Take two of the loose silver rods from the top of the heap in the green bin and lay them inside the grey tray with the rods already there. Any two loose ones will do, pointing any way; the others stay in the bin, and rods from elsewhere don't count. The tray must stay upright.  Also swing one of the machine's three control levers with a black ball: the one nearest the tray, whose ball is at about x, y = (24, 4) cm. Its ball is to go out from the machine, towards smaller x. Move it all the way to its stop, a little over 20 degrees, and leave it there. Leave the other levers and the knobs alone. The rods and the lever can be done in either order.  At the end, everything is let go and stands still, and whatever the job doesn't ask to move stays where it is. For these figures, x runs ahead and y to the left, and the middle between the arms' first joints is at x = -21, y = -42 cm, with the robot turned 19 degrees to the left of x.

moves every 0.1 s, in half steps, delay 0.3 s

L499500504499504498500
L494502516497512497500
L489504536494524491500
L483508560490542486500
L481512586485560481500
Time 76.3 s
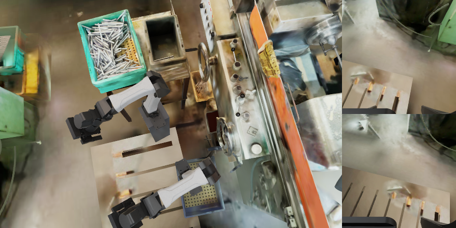C575 R444774206435567465453502588074 L395773298438570465452501588074

L487518605481574474500
L496526623477588469500
L504528638472600466500
L512532646468610465500
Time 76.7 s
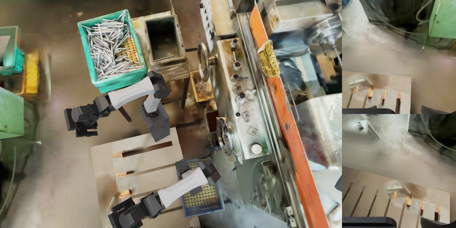C575 R444774206435567465453502588074 L390772307433570473470508595074

L522534653464618466500
L533536657463626469500
L546536657459632470500
L560538654458634474500
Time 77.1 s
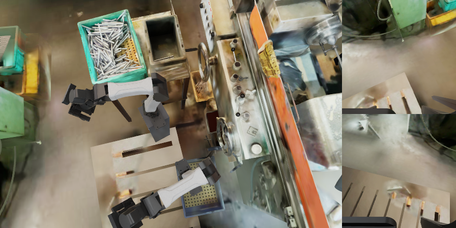C575 R444774206435567465453502588074 L387773329432574496521524595074

L571536651457638478500
L584536645458638482500
L594532636459636486500
L602530626461634487500
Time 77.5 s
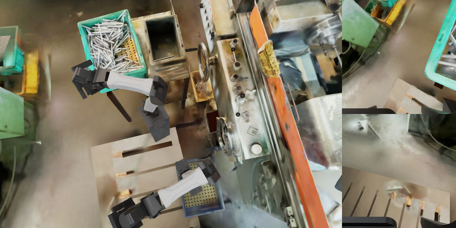C575 R444774206435567465453502588074 L392773356444580523575537555074

L608528610464628491500
L610528595469622492500
L610528580471614493500
L607528567474604495500
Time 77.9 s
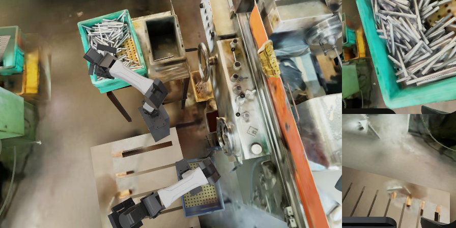C575 R444774206435567465453502588074 L404774380467586539590541488074

L597526553478590494500
L586524537480576495500
L568522523482560494500
L551522511485542491500
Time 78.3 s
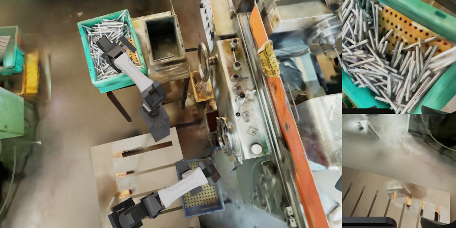C575 R444774206435567465453502588074 L420775395488589543568539438074

L533522501487526491500
L522522496487516491500
L519522495487510491500
L519522495489508490500
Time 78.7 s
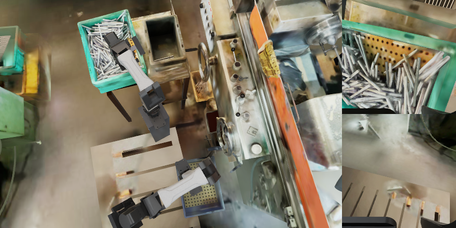C575 R444774206435567465453502588074 L428775400498591542547538420074

L517522495489508490500
L517522495489506490500
L515520496489506490500
L512512497494504493500
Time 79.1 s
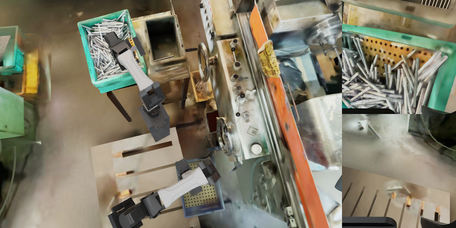C575 R444774206435567465453502588074 L429775400499591541545537419074

L507504496
hold
hold
hold
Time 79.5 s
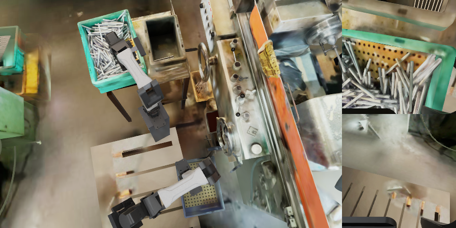C575 R444774206435567465453502588074 L431778400504593537544531416074

hold
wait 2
L500522500493500496460
L504548501485500490460
L506570500476500486465
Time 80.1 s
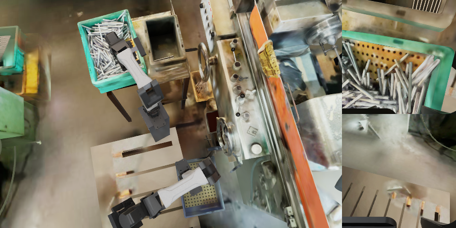C575 R444774206435567465453502588074 L431778399504593536544531415074

L510584497470500481487
L511576493475500484507
L510566489477498485500
L508556490480498489500
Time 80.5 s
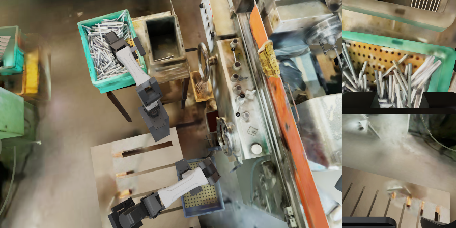C575 R444774206435567465453502588074 L431782400508595532544525414023

L507554494480498489500
L508552492480498489500
L508548490483498490500
L508542490485498491500
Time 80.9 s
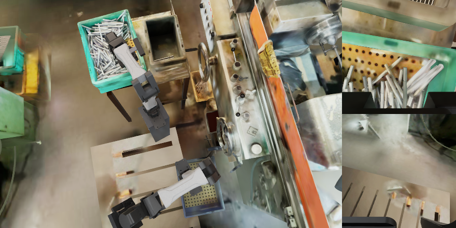C575 R444774206435567465453502588074 L431789401513596523544515412024

L507540488485498491500
L507542488485498491500
L507544488485498491500
L507538488485498491500
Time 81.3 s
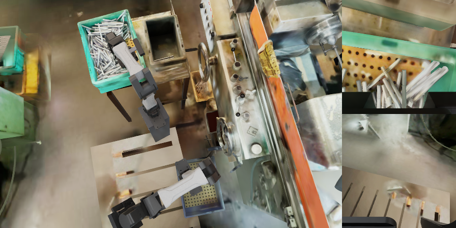C575 R444774206435567464453502588074 L432793401516597519545510411024

L508532490488498493500
L506526490490498494500
L506522490493498496500
L506522490493498496500
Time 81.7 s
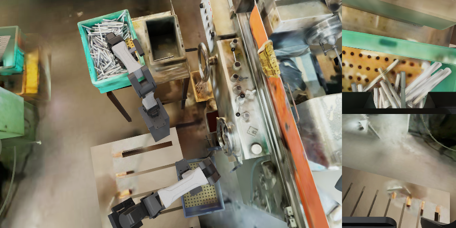C575 R444774206435567464453502588074 L432795401518597516545506411024

L506522490493498496500
L506520492493498496500
L503516495495498497500
L501508498
hold
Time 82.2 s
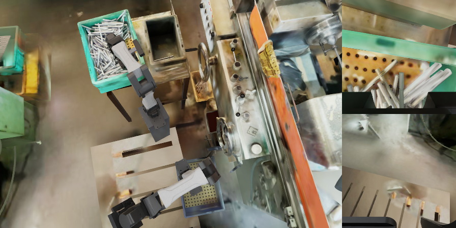C575 R444774206435567464453502588074 L432797400519597514545504411024

hold
L500500500500498500490
L500500500500498500490
L501500502501500502481
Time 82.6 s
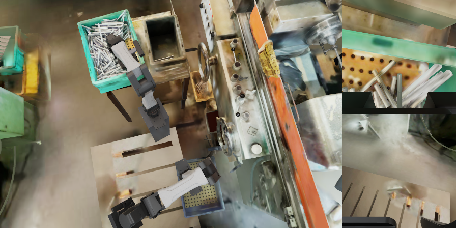C575 R444774206435567464453502588074 L432798399520597512545502411024

L494500510505502503491
L494500510505504503494
L494500510505504503494
L494500510505504503494
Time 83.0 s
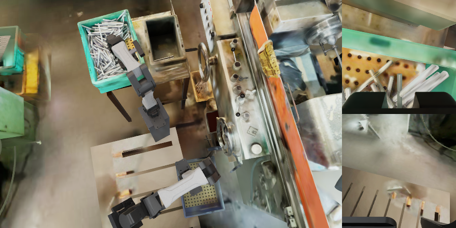C575 R444774206435567464453502588074 L433798398521597510547499412007

L493482514510504506494
L492466517517504510494
L491438521525504516494
L491410527535504522494
L500390531539498523494
L508380537542490524494
L523390548536476517494
L536404550530462513494
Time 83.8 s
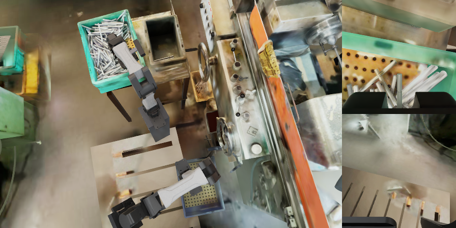C575 R444774206435567464453502588074 L433794400517597517546507412007

L546426548520450505494
L547442545515440500494
L546452542510432497494
L545460544507430496494
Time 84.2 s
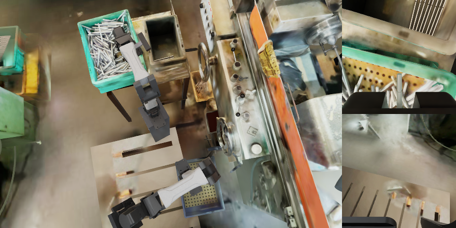C575 R444774206435567464453502588074 L440783406511595531551521416007

L545470546504428493494
L547476545504428493494
L547476543506428492494
L549474545506430492494
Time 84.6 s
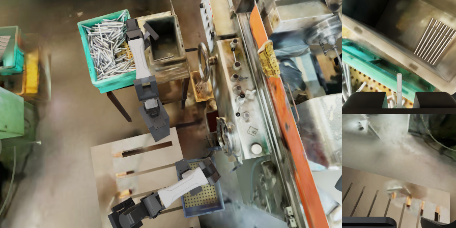C575 R444774206435567464453502588074 L451780413506594533570520431007

L550472547508430492494
L552472548506430490494
L554474546506432490494
L555476543503432489494
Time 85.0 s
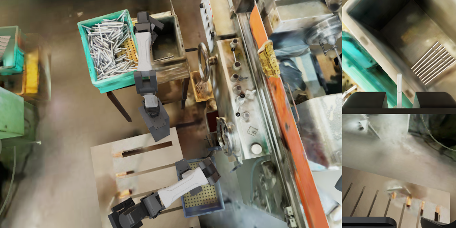C575 R444774206435567464453502588074 L461780419501595531587514453007

L533478524502448493494
L529480517500452494494
L524480512499454496494
L527478516499456496494
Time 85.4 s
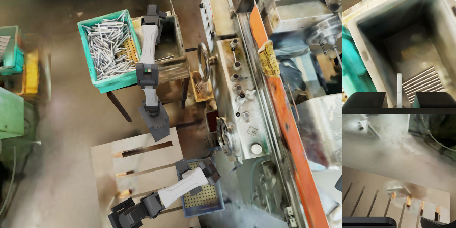C575 R444774206435567464453502588074 L472779427499595533597508479007

L517480510499468498494
L512482505498472499494
L507480502498474501494
L508480506500476500494
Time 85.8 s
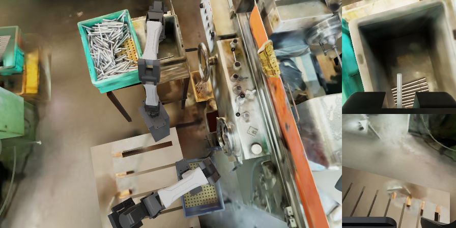C575 R444774206435567464453502588074 L478779431497595532600504497007

L510482506500478500494
L507482502498480501494
L505482505499480502494
L503482505501482502494
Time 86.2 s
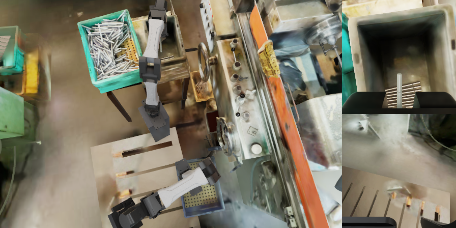C575 R444774206435567464453502588074 L481779432496595531600501507007

L502482501501484502494
L496482499499488504494
L491480498499490504494
L489480499499492504494
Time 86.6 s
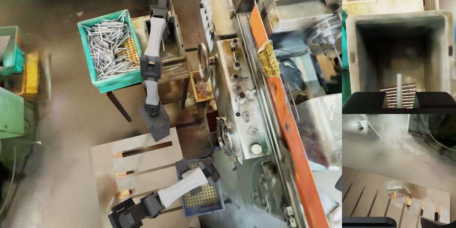C575 R444774206435567464453502588074 L484780433496595530599500514007

L489482497499494504494
L489482497502496506494
L491486496501496504494
L493492496
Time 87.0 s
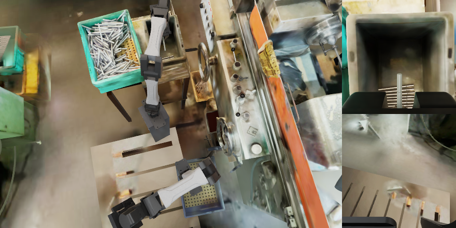C575 R444774206435567464453502588074 L484779434495596529598499517007

L495492497
L498496499
L498498501
hold
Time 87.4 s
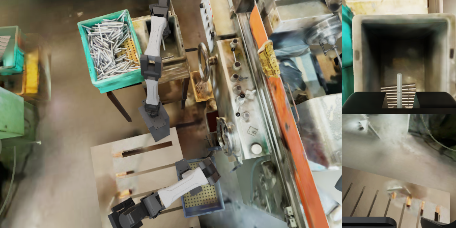C575 R444774206435567464453502588074 L483778433493595529598501519007

hold
L500518506
L501564518496500499494
L501630529489500499494
L502690532485500498494
L501720529486500495494
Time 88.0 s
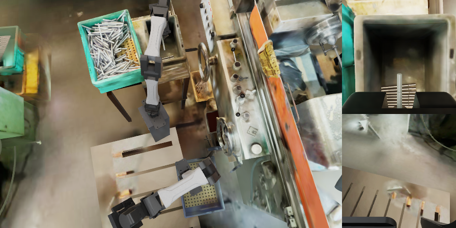C575 R444774206435567464453502588074 L483778433493595529598502519007

L502706522492500492494
L502646522504498491494
L505574534514500490494
L508526539518500489494
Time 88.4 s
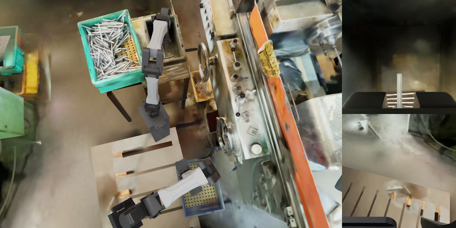C575 R444774206435567464453502588074 L482805432490599514598507519007

L509508535516502490494
L508508521508502492494
L506508513506502492494
L505508509504502493494
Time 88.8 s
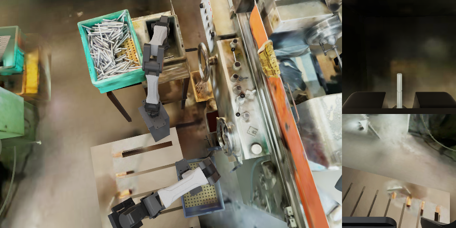C575 R444774206435567464453502588074 L482818433491599514598506520007

L504508507503502495494
L502508499
L501508496
L500506494
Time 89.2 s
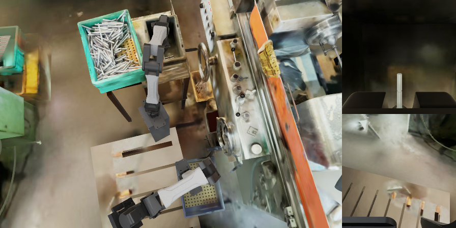C575 R444774206435567464453502588074 L483818435493598518598503520007

L501502496
hold
hold
L499500498500500500519
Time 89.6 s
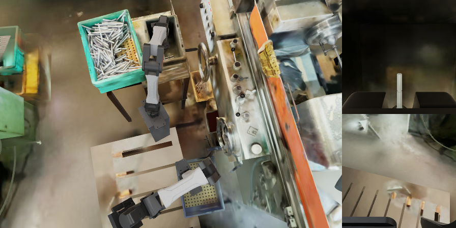C575 R444774206435567464453502588074 L483819435494598518598502520007

L499498498500500500519
L499492498500500500518
L499486498
L499470498
L501452496502500501500
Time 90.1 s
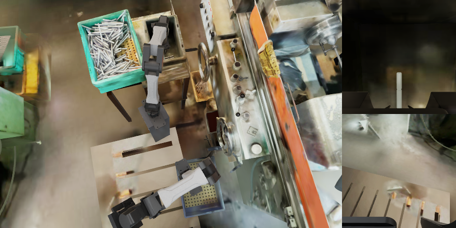C575 R444774206435567464453502588074 L483819435494598518598502520026

L500424494506500500500
L501398496511500501500
L501376498515498502500
L501364498517498502500
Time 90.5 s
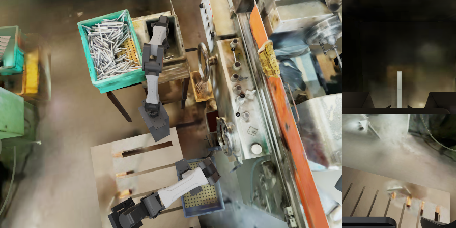C575 R444774206435567464453502588074 L483819434494599516598502519025

L500364494517500502500
L498372484514500505500
L489380474510504506500
L483384467508508508500
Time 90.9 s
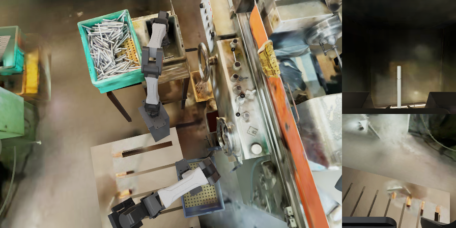C575 R444774206435567464453502588074 L483806435495598521598501520025

L466390459507516511500
L453394455508522514500
L434410447506532515500
L419422445507536517500
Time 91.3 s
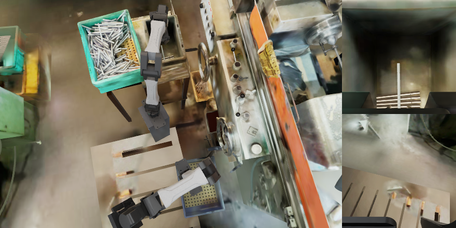C575 R444774206435567464453502588074 L482792434496596526599500517025

L411442445505540517500
L414460442500546516500
L420478439496550516500
L424488440494552516500
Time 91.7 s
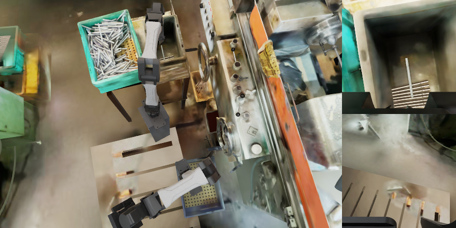C575 R444774206435567464453502588074 L474782430494595531600505503025

L424490441494552516500
L425486445498554515500
L426482447499554513500
L426482449499554513500
